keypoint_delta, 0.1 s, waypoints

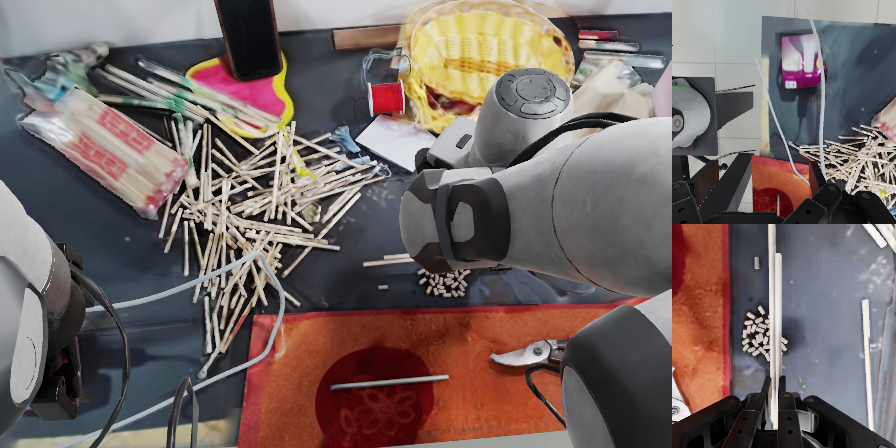R 193 975 405, 3 100 -3, -9 3 100, 10. L -243 754 205, 1 100 0, -9 0 100, 88. Camera 1027, 0 91 41, 100 0 0

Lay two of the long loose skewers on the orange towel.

R487487483491502516494500496 L500500500500500501500500501
